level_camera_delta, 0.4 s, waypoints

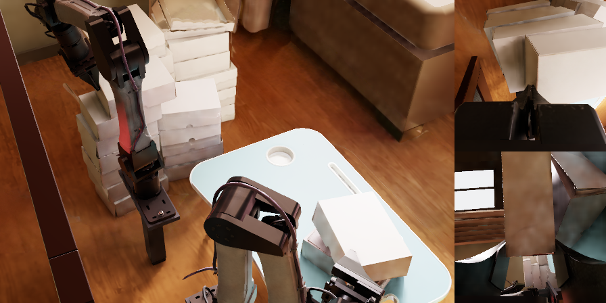R 241 970 681, 58 11 81, -9 99 -8, 60. L -339 915 1204, 15 96 25, 86 -25 44, 0. Camera 1341, 0 69 72, 100 0 0

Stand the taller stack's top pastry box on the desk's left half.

R500500500500496499496 L499502498499500500500
